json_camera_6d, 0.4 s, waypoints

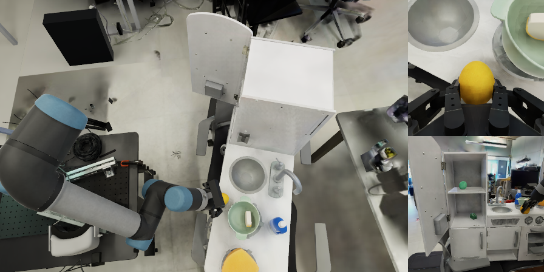R 63 253 1004, 51 22 83, 26 88 -39, 38. Camera 1133, 0 -41 -91
{"arm": {"position": [0.063, 0.253, 1.004], "rotation": [0.819, -0.418, -0.392, 0.262, 0.882, -0.392], "gripper": 0.038}}

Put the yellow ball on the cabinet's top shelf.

{"arm": {"position": [0.064, 0.251, 1.000], "rotation": [0.819, -0.416, -0.396, 0.259, 0.883, -0.392], "gripper": 0.000}}
